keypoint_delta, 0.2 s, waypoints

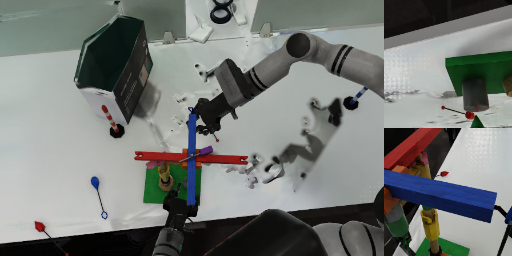R 5 822 322, -68 68 -26, -36 -1 93, 21. L -17 914 174, 21 50 84, -97 0 25, 34. Camera 1017, 0 93 36, 100 0 0

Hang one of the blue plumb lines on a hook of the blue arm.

R501506498494501520509501481 L500500500495500501504500499
